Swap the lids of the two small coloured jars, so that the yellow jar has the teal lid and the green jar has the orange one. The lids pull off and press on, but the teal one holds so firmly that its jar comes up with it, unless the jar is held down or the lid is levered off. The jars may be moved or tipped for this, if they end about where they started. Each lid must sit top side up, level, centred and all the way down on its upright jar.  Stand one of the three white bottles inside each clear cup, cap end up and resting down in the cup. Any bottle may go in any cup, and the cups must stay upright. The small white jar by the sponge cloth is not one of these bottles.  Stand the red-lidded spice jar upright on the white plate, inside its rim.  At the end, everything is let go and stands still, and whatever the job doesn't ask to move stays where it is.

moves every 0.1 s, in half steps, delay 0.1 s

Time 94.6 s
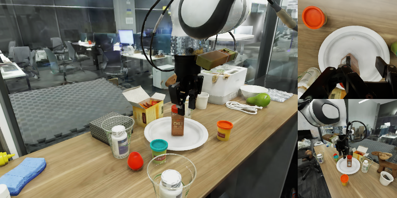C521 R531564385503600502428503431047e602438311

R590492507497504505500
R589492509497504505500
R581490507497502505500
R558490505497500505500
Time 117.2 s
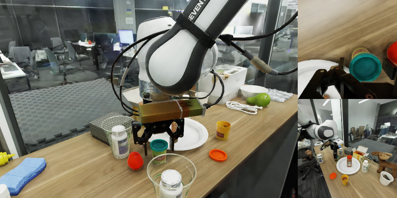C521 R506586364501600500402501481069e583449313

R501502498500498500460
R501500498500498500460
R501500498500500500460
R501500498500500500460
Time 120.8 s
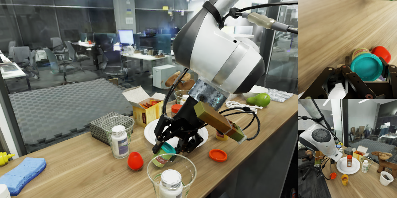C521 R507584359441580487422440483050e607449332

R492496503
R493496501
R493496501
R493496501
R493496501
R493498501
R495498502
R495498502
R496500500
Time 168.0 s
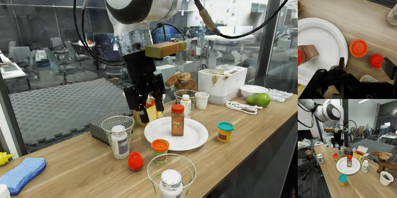C521 R503560367521597487445501417068e582451314

R506494492
R506494492
R505494494
R505494494
R504494493
R504494493
R505494494
R505494494
R505494494
R505494494
R505494494
R505494494
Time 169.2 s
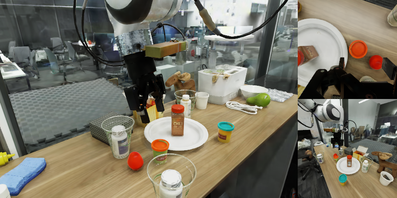C521 R504560367522597486445500416068e582450314

R504494496
R502496496
hold
hold
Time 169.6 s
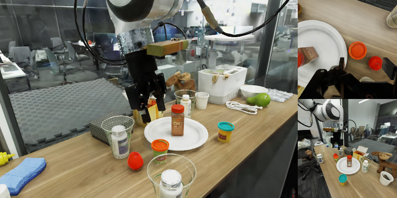C521 R504559366522597486445500416068e583450313

hold
hold
hold
hold
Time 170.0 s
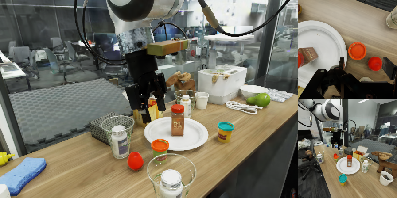C521 R504559366522597486445500416068e583449313

hold
hold
hold
hold
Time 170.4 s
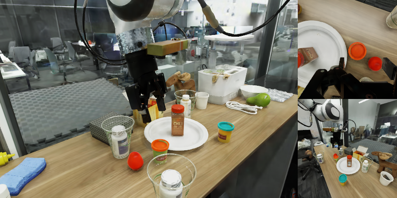C521 R504559366522597486445500416068e583449313

hold
hold
hold
hold
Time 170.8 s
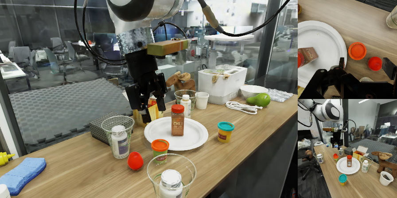C521 R504559366522597486445500416068e583449313

done
